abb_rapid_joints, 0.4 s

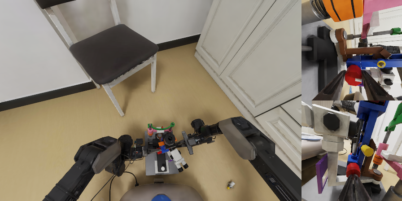R joints 11 168 -115 17 68 -110, 330 -86 157, -21 94 -28, 95 27 18, 2. L joints -21 174 -83 -80 -58 -50, 307 4 160, 10 -98 -19, -2 -19 98, 32. Camera 230 40 823, 51 0 -86, -1 -100 0
T_ROB_R: MoveAbsJ [11.1,168.0,-115.2,16.8,68.0,-109.7], vmax, fine, tool0;
T_ROB_R: g_MoveTo 2.0;
T_ROB_L: MoveAbsJ [-21.4,173.7,-83.1,-79.8,-57.7,-49.6], vmax, fine, tool0;
T_ROB_L: g_MoveTo 32.0;

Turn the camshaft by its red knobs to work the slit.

T_ROB_R: g_MoveTo 1.2;
T_ROB_L: MoveAbsJ [-20.8,173.8,-82.9,-80.2,-57.7,-50.3], vmax, fine, tool0;
T_ROB_L: g_MoveTo 43.7;
